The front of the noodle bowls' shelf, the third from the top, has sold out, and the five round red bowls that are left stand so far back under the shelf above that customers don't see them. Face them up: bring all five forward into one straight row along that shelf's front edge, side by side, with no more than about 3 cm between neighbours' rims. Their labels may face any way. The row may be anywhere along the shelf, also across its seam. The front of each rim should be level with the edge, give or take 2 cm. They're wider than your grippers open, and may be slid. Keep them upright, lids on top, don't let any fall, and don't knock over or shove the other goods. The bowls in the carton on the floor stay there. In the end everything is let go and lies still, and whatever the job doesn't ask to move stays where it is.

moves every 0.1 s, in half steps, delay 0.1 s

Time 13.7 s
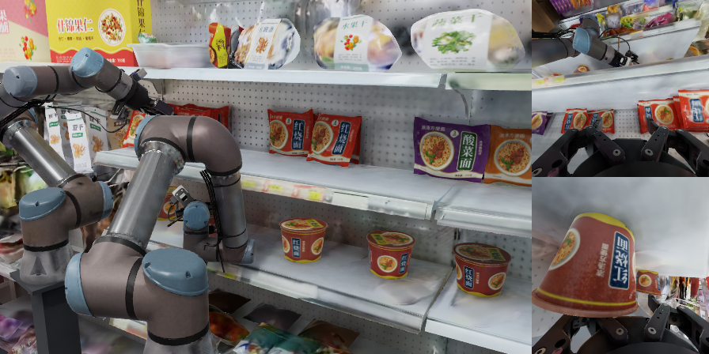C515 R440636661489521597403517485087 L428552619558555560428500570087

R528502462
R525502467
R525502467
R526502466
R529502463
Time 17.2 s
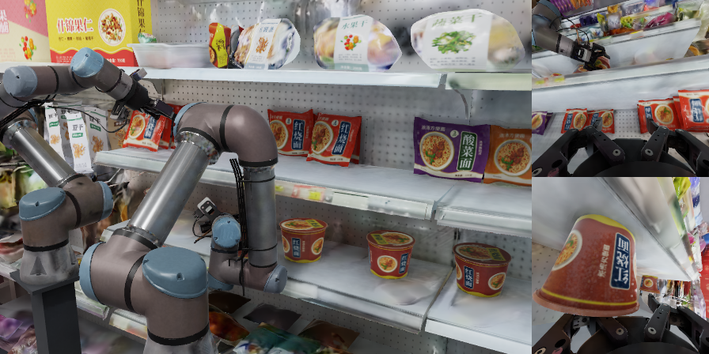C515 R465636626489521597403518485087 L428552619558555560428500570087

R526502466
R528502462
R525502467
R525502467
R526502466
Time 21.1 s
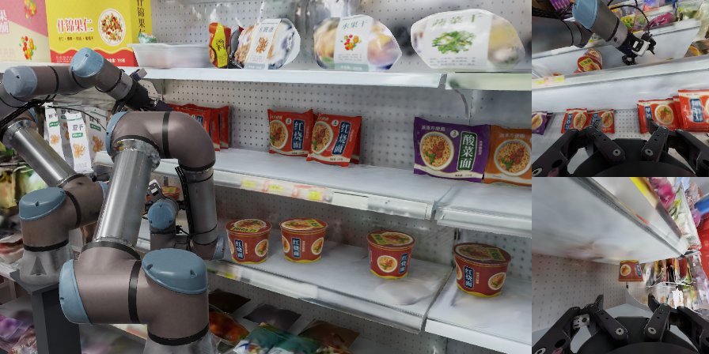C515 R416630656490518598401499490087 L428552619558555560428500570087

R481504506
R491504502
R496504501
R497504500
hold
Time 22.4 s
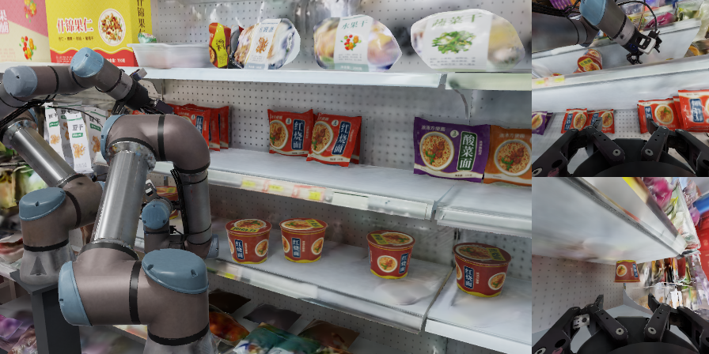C515 R412631658489518598401499489087 L428552619558555560428500570087

R426520652501472477500
R414520665504470475500
R411516662504468475500
R417512641506470476500
R433506608504476480500
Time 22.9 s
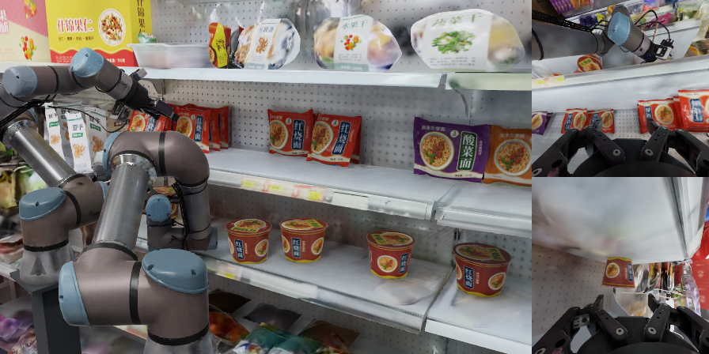C515 R401634680479518596403510476087 L428552619558555560428500570087

R455502570502484487500
R472502541500490492500
R486500520502496496500
R492500509
R496500504
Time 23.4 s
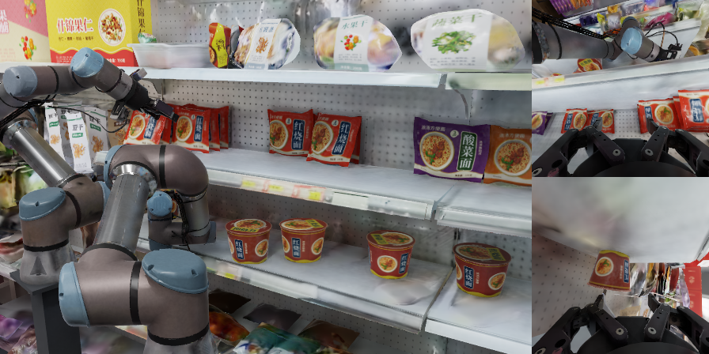C515 R395634691472519594406517469087 L428552619558555560428500570087

hold
hold
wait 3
R497500511500498500500
R492500521
R487500533497496500500
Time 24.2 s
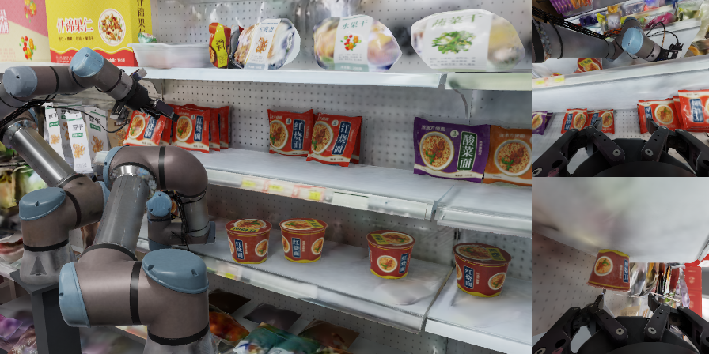C515 R394634691472518594407517469087 L428552619558555560428500570087

R485500540
R482500543497494500500
R482500543
R480500544
R480500544500496500500
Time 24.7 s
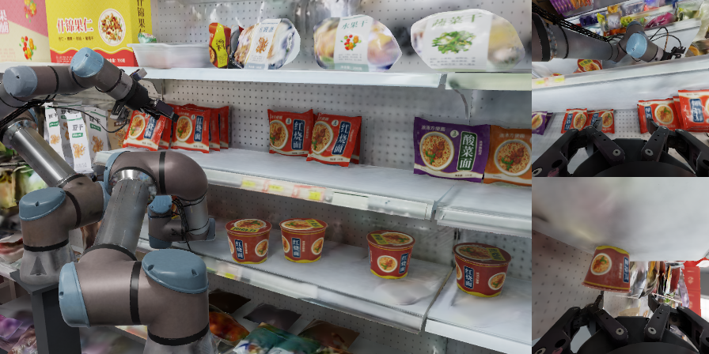C515 R392634697470519593407517467087 L428552619558555560428500570087

R482500546500496500500
R482500546500494500500
R482500546
R482500546
R480500544500494500500
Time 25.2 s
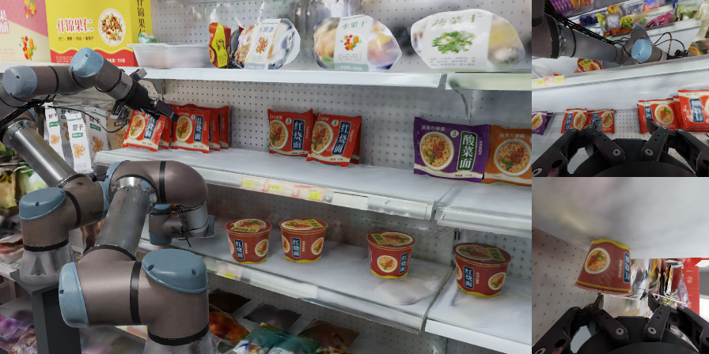C515 R389634704468519593408517465087 L428552619558555560428500570087

R482500543
R482500540
R485500537497496500500
R485500535
R487500530
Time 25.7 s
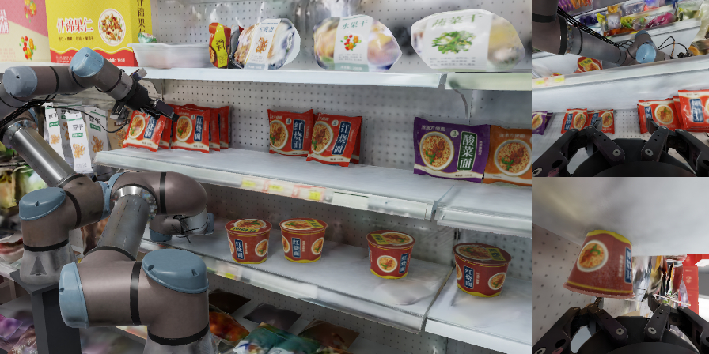C515 R386634710466519592409517463087 L428552619558555560428500570087

R487502528500496500500
R489502523
R490502522
R492502518
R493502517497498500500
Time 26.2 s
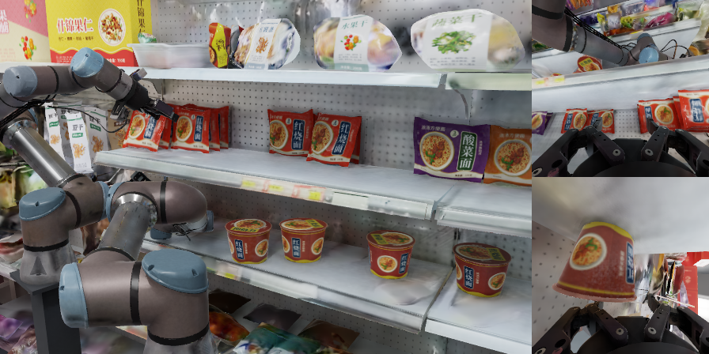C515 R385634714464519591409517461087 L428552619558555560428500570087

R493502517
R494504514
R494504514
R495504512496500498500
R495504510
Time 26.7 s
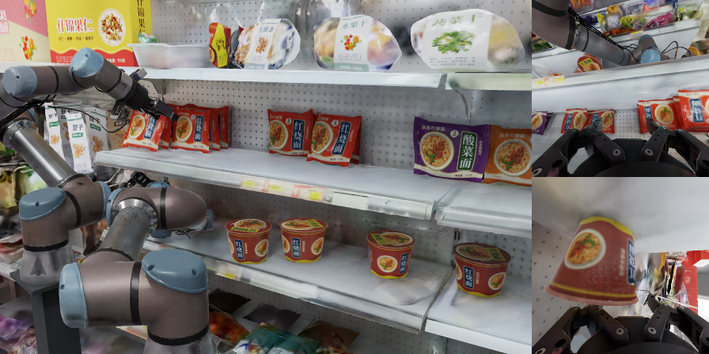C515 R384634717464520591410517460087 L428552619558555560428500570087

R495504510
R497504508
R497504508
R498504507
R498504504
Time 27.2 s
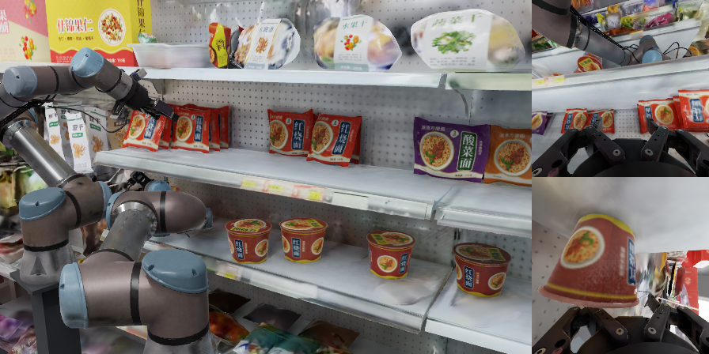C515 R383635718464522591410517460087 L428552619558555560428500570087

R500506503
R500508503
R500508503
R500508503
R500508503
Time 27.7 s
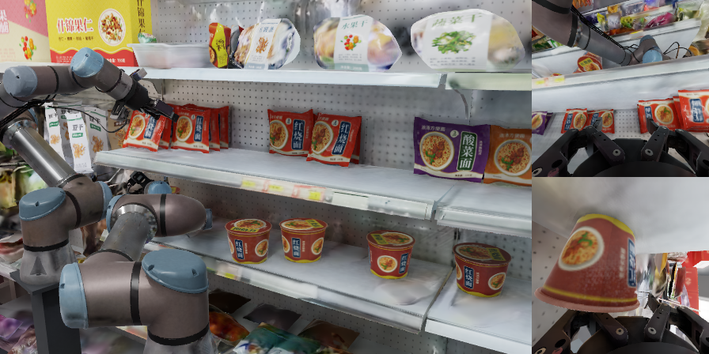C515 R383635719464522591410517460087 L428552619558555560428500570087

R500510503
R500508503
R499506501
R500506500
R500506500
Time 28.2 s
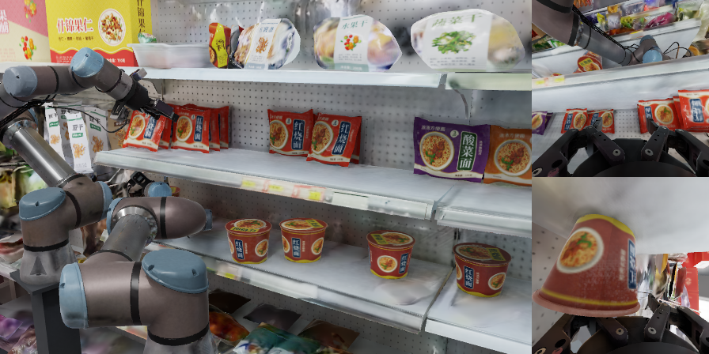C515 R383636719464521591410517460087 L428552619558555560428500570087

R500506500
R500506500
R500506500
R500506500
R500506500
R501506499
R502508496
R506508492497502500500
R509506489
R512506484
R517506480497504500500
R523506474497506500500
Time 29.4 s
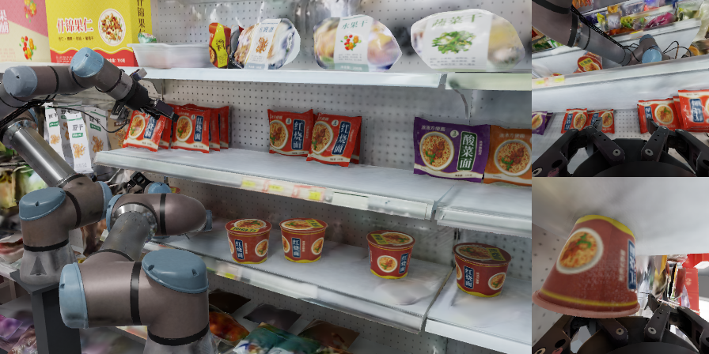C515 R383636718465522591410517461088 L428552619558555560428500570087

R529504469497508500500
R532504466497510500500
R533504462499510501500
R535504461499510501500
R535504461499510501500
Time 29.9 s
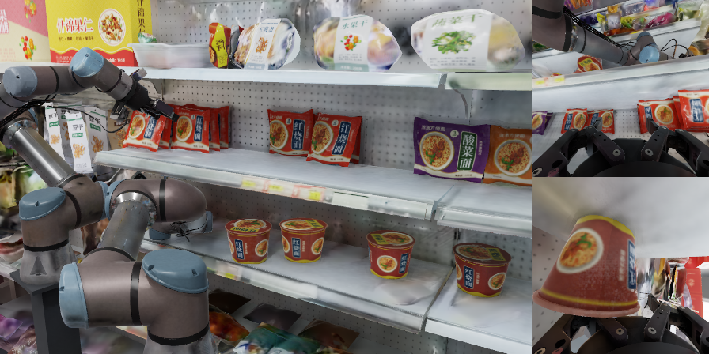C515 R387636713468522592408517464088 L428552619558555560428500570087

R534506459499510501500
R534506459497510500500
R534506459497510500500
R535506461497510500500
R536504460499510501500
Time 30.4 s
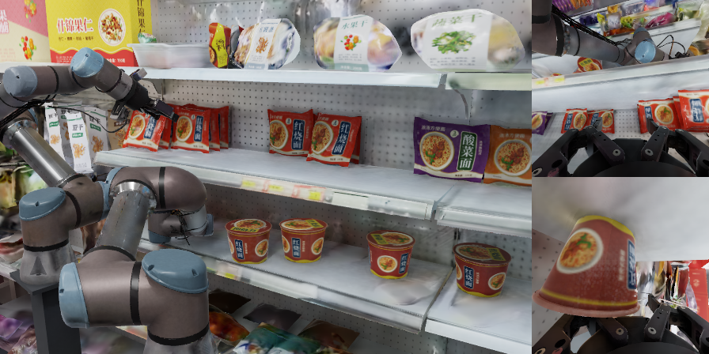C515 R391636707472522594407517468088 L428552619558555560428500570087

R536504460499510501500
R536504460499510501500
R536504460499510501500
R535504461500508500500
R500500500500500500500
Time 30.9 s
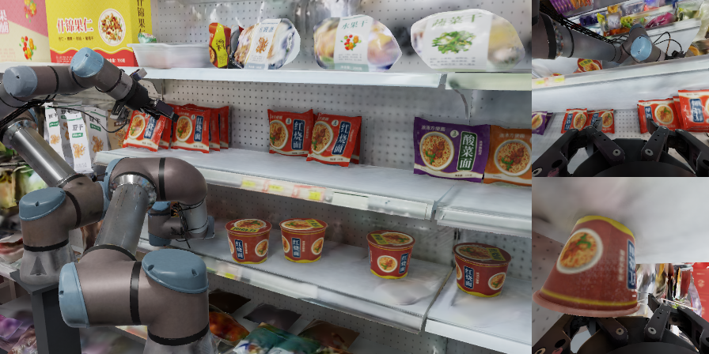C515 R395636703476522595406517472088 L428552619558555560428500570087

hold
R495498510
R494496508
R496496504
R496496501
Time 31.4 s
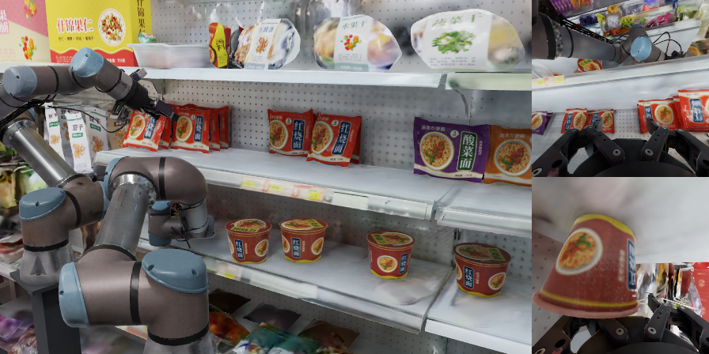C515 R395636702476522595405517472088 L428552619558555560428500570087

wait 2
R500494500
R500488500
R501486499
R501486499
R501486499
R501486501
R501486501
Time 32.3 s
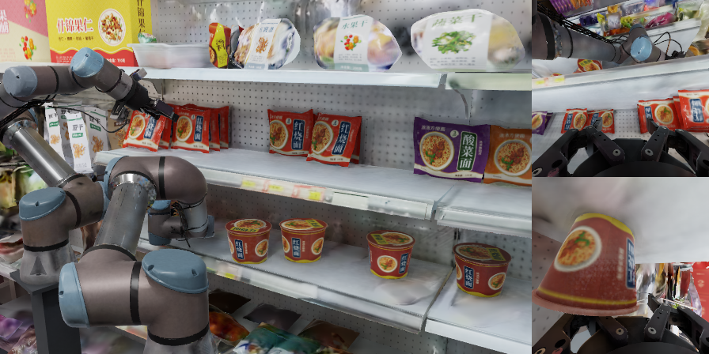C515 R395636702476522594406517472088 L428552619558555560428500570087

R501488501
R501492501
hold
hold
hold
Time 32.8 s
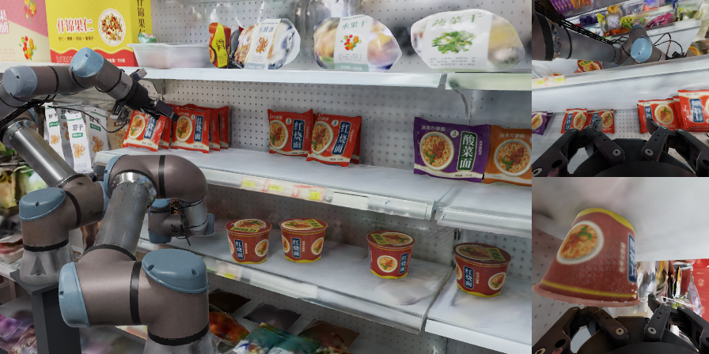C515 R395634702476522595406517472088 L428552619558555560428500570087

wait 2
R497504500500502500500
R496504501500504500500
R494506502
R491508502499506501500
R491512502497506500500
R491512502497506500500
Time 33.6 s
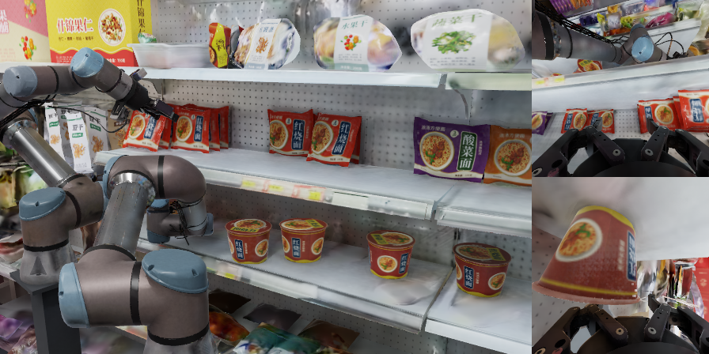C515 R395634703478522595405517474088 L428552619558555560428500570087

R491510502
R493512501
R496512501
R496514501
R499514501
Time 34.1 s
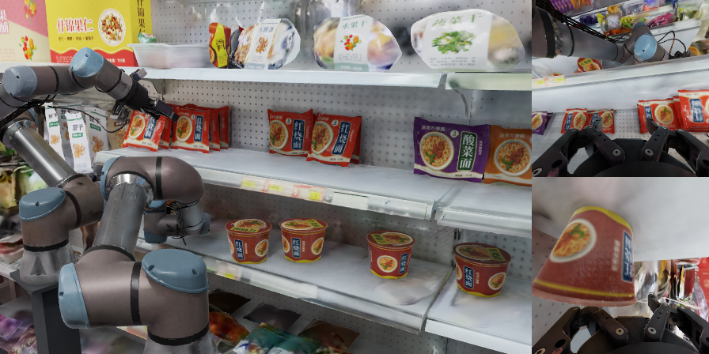C515 R394634703480522595405517476088 L428552619558555560428500570087

R499514501
R499514501
R499516501
R499514501
R497512500
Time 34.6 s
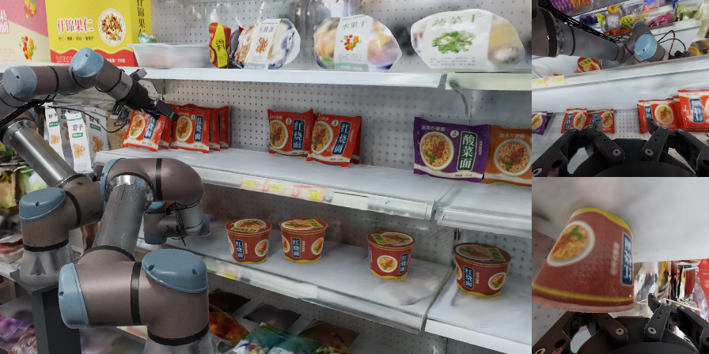C515 R393635704480522595405517476088 L428552619558555560428500570087

R497510500
R499510499
R499508499
R499508499
R499506499
R499506499
R499506499
R500504497
R503504495
R511504485500504500500
R517504477
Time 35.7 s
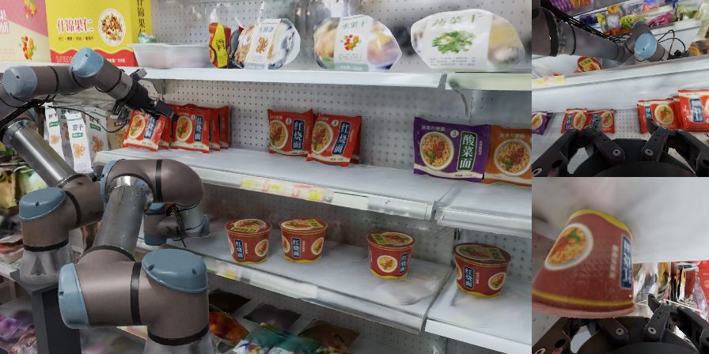C515 R393636703480522595405517476088 L428552619558555560428500570087

R518502478
R521502473499506501500
R526502472499506501500
R523502477
R524502473
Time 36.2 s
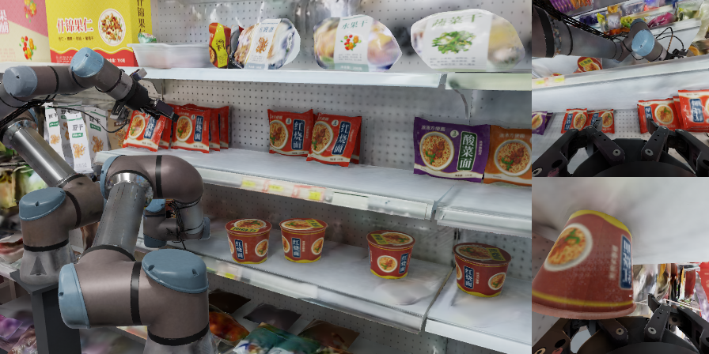C515 R395636700482522596404517478088 L428552619558555560428500570087

R527502470499506499500
R524504476
R526504472
R527504470499506499500
R524502476
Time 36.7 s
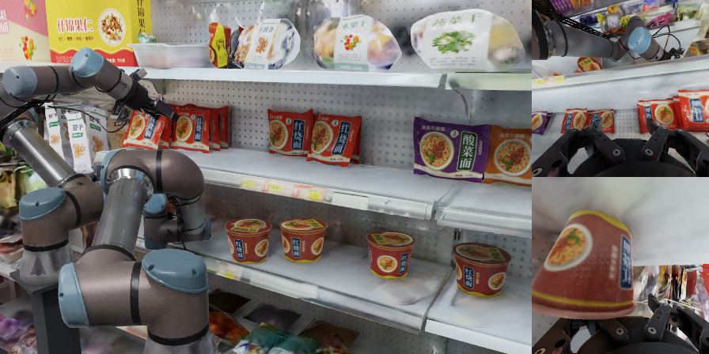C515 R398636696484522596404517480088 L428552619558555560428500570087

R526502472
R527502470499506501500
R523502474
R526502472499506501500
R527502470499506501500
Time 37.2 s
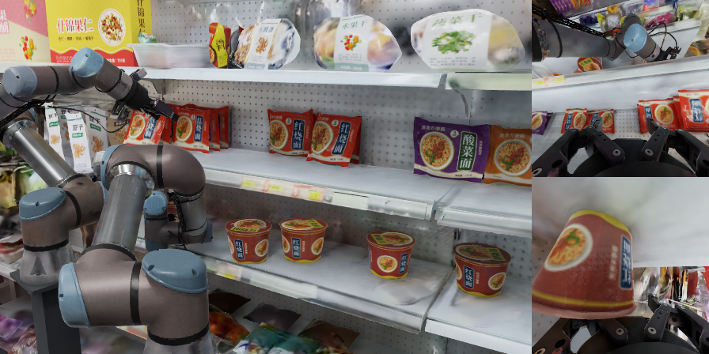C515 R402636692486522597403517482088 L428552619558555560428500570087

R524502476
R526502472499506499500
R529502469
R523502474
R526502472499506499500
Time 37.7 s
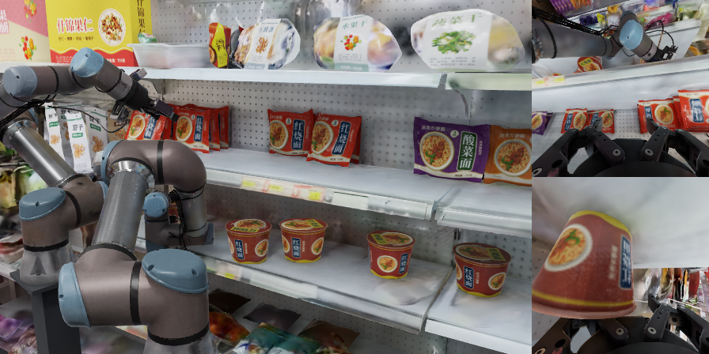C515 R405636688488522597403517485088 L428552619558555560428500570087

R527502470
R524502476
R526502472499506501500
R527502470
R523502474
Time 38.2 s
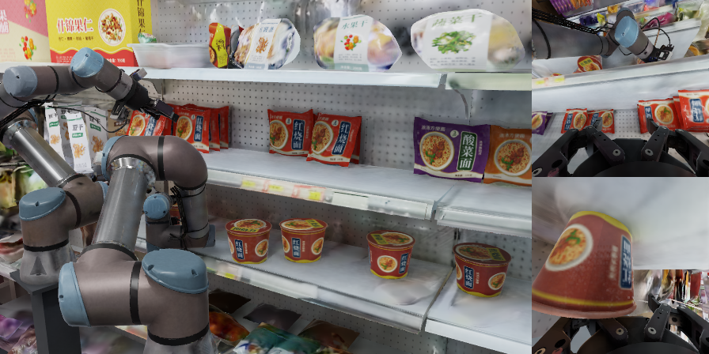C515 R408636684491522597402517487088 L428552619558555560428500570087

R526502472500506500500
R527502470500506500500
R524502476
R526502472
R527502470497506500500
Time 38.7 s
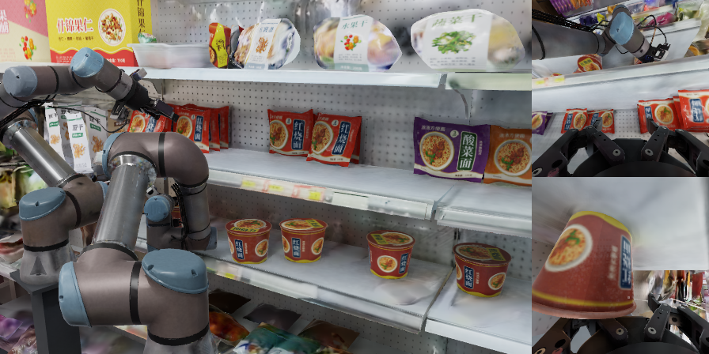C515 R411636680493522597402517489088 L428552619558555560428500570087

R523502474
R526504472497506500500
R527502470497506500500
R523502474
R526502472500506500500
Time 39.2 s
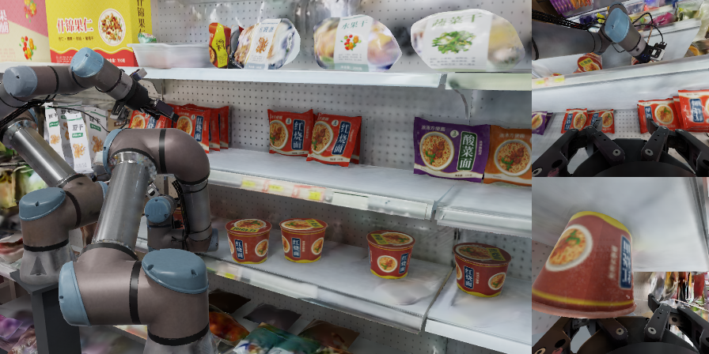C515 R414636675495522597402517491088 L428552619558555560428500570087

R529502469
R523502474
R526502472500506500500
R527502470
R523504474
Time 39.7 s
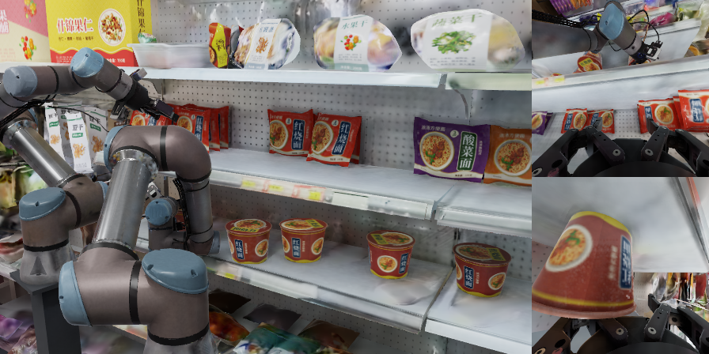C515 R417636671497522598402517493088 L428552619558555560428500570087

R526504472497506500500
R529504469497506500500
R523502474
R526502472
R529502469499506501500
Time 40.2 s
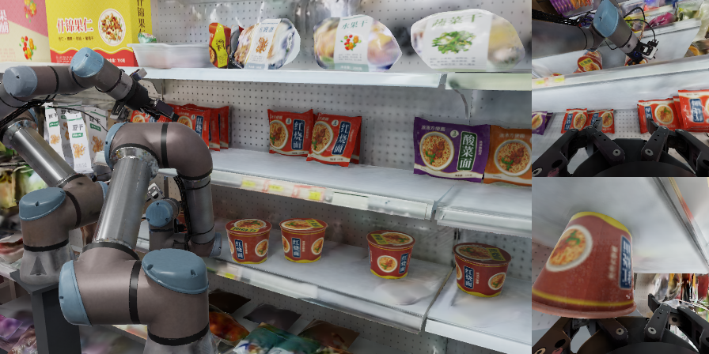C515 R420636667500522598402517496088 L428552619558555560428500570087

R523502474
R526502472
R529502469500506500500
R523504474
R526504472
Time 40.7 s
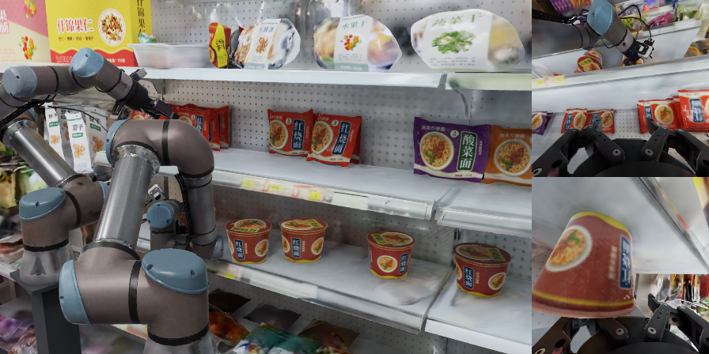C515 R424636663502522598401517498088 L428552619558555560428500570087

R526504469499506499500
R523504474
R526504472497506500500
R529504469497506500500
R524502473
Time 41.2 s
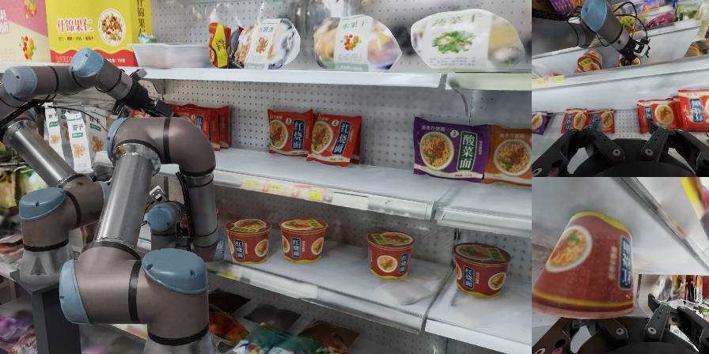C515 R427636659504522598401517500088 L428552619558555560428500570087

R527502470
R527502468499506501500
R523502474
R526502472500506500500
R527504470499506499500
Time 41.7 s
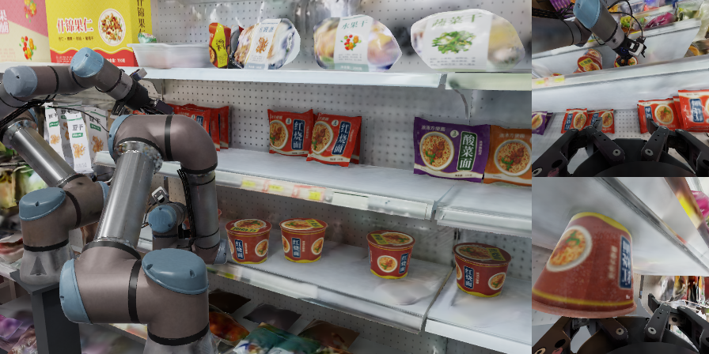C515 R430636655506522597401517502088 L428552619558555560428500570087

R523504474
R526504472499506499500
R527504468497506500500
R524502473
R526502472
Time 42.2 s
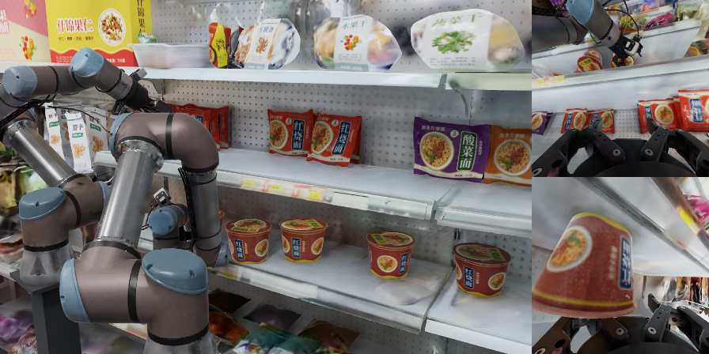C515 R433636651509522597402517505088 L428552619558555560428500570087

R527502468499506501500
R523502474
R526504472
R526504469500506500500
R523504474
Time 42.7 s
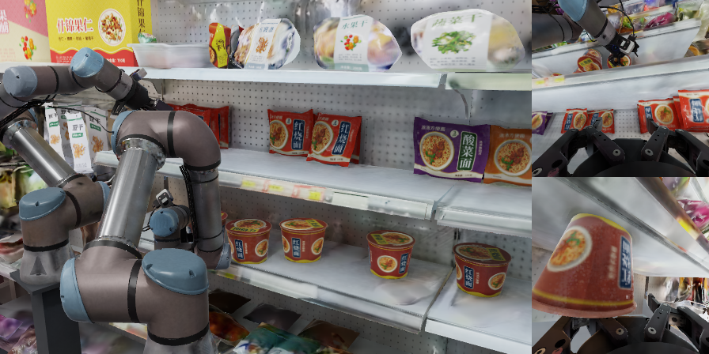C515 R436636647511522597402517507088 L428552619558555560428500570087

R526504472
R527504468497506500500
R524504473
R518504481
R513504488
